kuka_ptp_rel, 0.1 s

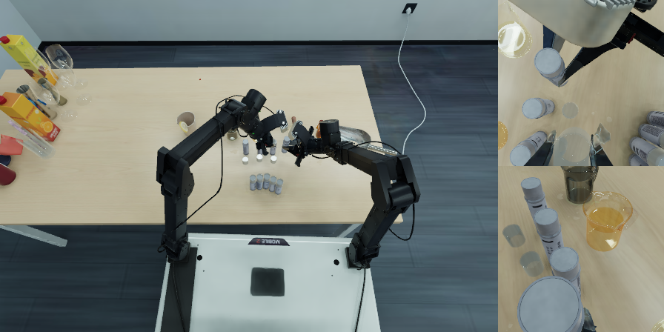R joints 15 102 57 3 -42 -32, 390 -71 89, 32 80 -51, 92 -38 -2, 23. L joints -35 112 105 -57 22 41, 356 -7 163, 9 -55 -83, -98 -19 2, 24. Camera -159 45 957, 47 3 -88, 3 -100 -1

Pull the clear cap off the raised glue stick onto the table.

R: PTP_REL {A1 -0.11, A2 1.51, A3 -1.26, A4 3.39, A5 0.97, A6 1.13}
R: GRIP(0.0)
L: PTP_REL {A1 -0.25, A2 -1.45, A3 -2.71, A4 2.29, A5 -1.45, A6 -2.87}
L: GRIP(0.0)
